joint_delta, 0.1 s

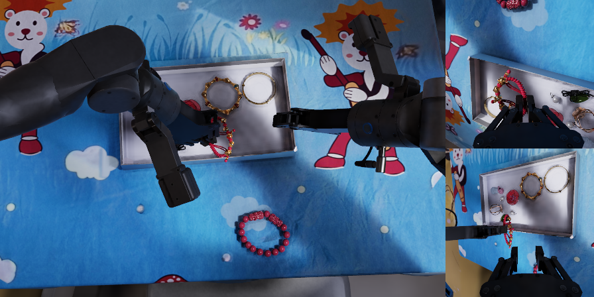R joints 12 29 -25 -117 127 50 -72, 371 -43 172, 27 56 -78, 6 -82 -56, 26. L joints -82 42 112 -94 15 -27 -40, 374 74 92, -3 -42 -91, -17 90 -41, 6. Camera 115 59 906, 29 -1 -96, -3 -100 0

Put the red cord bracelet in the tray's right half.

R511486481535522497511499 L500500500500500500500494
